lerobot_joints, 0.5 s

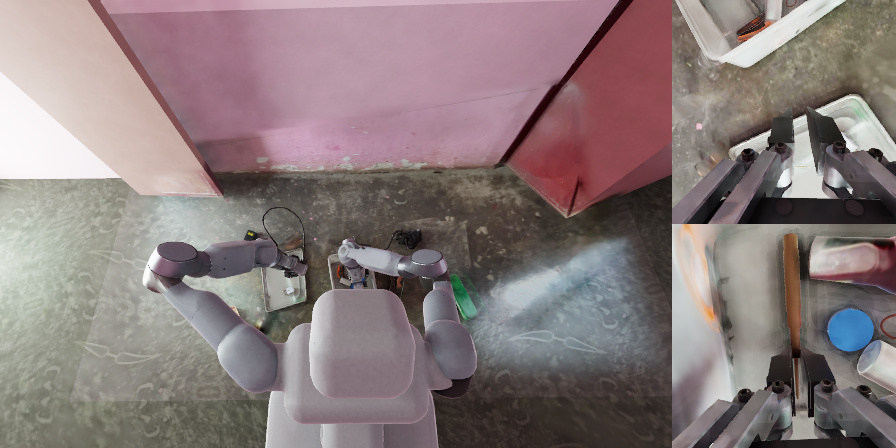R joints -9 82 -77 55 -39 32 -62, 379 -65 18, -12 -18 -98, -11 98 -17, 7. L joints -28 -40 111 -96 -26 1 25, 382 186 180, 3 -38 -93, -94 31 -16, 12. Camera -27 28 1550, 42 1 -91, -1 -100 -2
{"right_j1.pos": -9.0, "right_j2.pos": 81.6, "right_j3.pos": -77.0, "right_j4.pos": 55.4, "right_j5.pos": -38.7, "right_j6.pos": 32.4, "right_j7.pos": -61.8, "right_grip.pos": 7, "left_j1.pos": -28.3, "left_j2.pos": -39.8, "left_j3.pos": 111.2, "left_j4.pos": -96.1, "left_j5.pos": -26.4, "left_j6.pos": 1.1, "left_j7.pos": 24.8, "left_grip.pos": 12}

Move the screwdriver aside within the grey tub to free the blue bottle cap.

{"right_j1.pos": -8.8, "right_j2.pos": 81.4, "right_j3.pos": -77.2, "right_j4.pos": 55.7, "right_j5.pos": -39.0, "right_j6.pos": 32.6, "right_j7.pos": -61.5, "right_grip.pos": 23, "left_j1.pos": -28.3, "left_j2.pos": -39.8, "left_j3.pos": 111.2, "left_j4.pos": -96.1, "left_j5.pos": -26.4, "left_j6.pos": 1.1, "left_j7.pos": 24.8, "left_grip.pos": 12}
